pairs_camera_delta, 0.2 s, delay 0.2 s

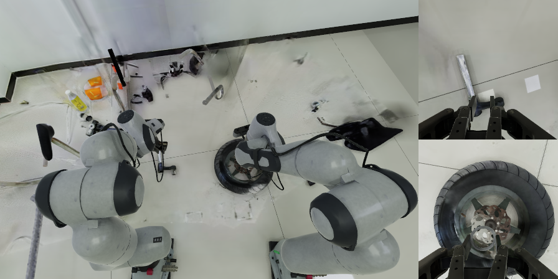R 176 95 1150, -6 48 88, 93 -29 23, 43. L -247 59 1187, 20 41 89, 98 -3 -21, 26. Camera 1195, 0 -46 -89

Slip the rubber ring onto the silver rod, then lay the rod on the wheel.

R: position x=+0 y=+0 z=+0 grip=-13 | L: position x=-21 y=+26 z=+36 rotation rx=-3.4 ry=-14.4 rz=-5.9 grip=+23
